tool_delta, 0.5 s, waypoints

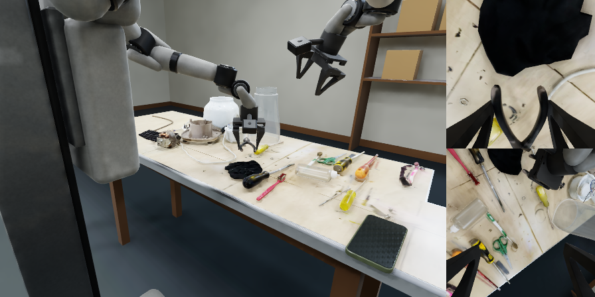R 235 65 718, -26 91 33, -35 -41 85, 89. L 84 280 808, 0 100 -1, -100 0 7, 55. Camera 337, 0 34 94, 100 0 0

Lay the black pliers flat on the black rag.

R500500500500500500501 L528510482499499510487
